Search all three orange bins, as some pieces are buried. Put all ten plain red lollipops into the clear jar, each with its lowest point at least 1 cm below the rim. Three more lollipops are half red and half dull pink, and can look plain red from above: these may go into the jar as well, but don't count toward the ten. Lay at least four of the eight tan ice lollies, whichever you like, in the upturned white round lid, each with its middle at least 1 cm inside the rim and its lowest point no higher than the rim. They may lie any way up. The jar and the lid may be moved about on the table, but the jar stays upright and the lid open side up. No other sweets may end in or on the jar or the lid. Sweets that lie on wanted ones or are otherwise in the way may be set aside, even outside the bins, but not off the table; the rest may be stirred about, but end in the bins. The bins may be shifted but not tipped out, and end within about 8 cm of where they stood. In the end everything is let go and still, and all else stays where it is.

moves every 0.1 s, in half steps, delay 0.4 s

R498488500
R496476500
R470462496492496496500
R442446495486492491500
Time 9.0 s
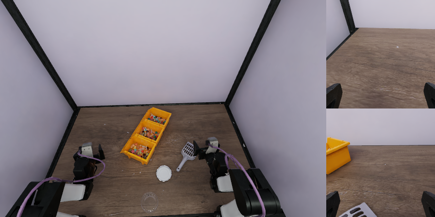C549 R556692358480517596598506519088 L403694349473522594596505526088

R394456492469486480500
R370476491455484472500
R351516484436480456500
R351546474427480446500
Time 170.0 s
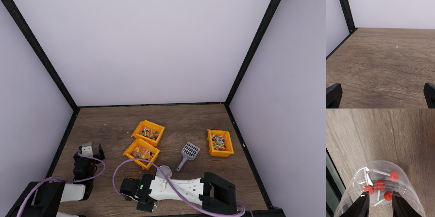C549 R484710285496600501519499598024 L403694349473522594596505526088

R500440498
R498406500
R496380502
R502370502
R533394516500504500495
R556418531500508496495
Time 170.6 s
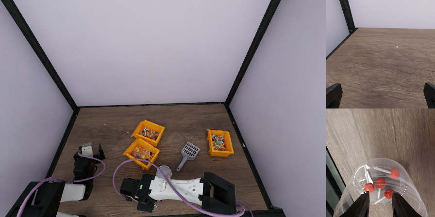C549 R485707285498600501519499598024 L403694349473522594596505526088

R593446559499514490494
R615462588499518488494
R636474606499522486494
R650482608499522482494
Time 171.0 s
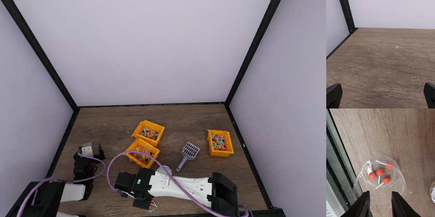C549 R484694287495600502520499598020 L403694349473522594596505526088

R652484607499522480500
R650484606501522480500
R650486606501522480500
R651486604501520480500
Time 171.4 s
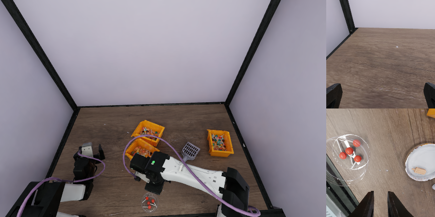C549 R500691303501600501535499594012 L403694349473522594596505526088

R651486604501518480500
R646486606501516480500
R640488612501514480500
R638486616503512480500
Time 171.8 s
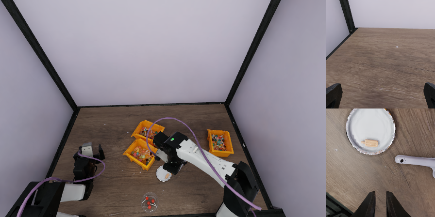C549 R522690322509600500551495586011 L403694349473522594596505526088

R640486614503508478500
R642484614503506478500
R642482614501504478500
R642482612501502478500
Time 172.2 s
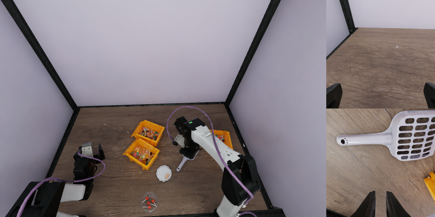C549 R543691339518598499562490578011 L403694349473522594596505526088

R642482608499500478500
R641484602497498478500
R622484583495496480500
R603484564493494484500
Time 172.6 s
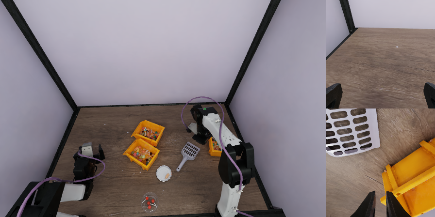C549 R564692359526597500566482573011 L403694349473522594596505526088

R573496528493494488500
R552502507492494492500
R541524490492496494500
R541544490494496496500
